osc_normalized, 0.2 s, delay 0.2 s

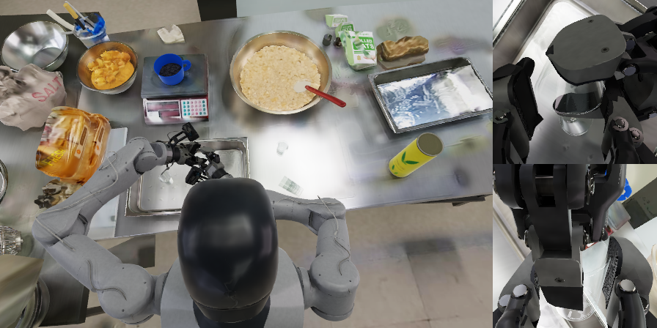R 490 133 167, 80 59 -8, 47 -54 69, 51. L 482 133 168, 25 -68 -69, -84 -50 18, 51. Camera 29 -46 1209, 36 0 -93, -4 -100 -2

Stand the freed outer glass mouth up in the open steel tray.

[-0.004, 0.004, 0.004, -0.008, 0.009, -0.014, 0.72, 0.007, 0.010, -0.004, 0.002, -0.003, 0.009, 0.82]
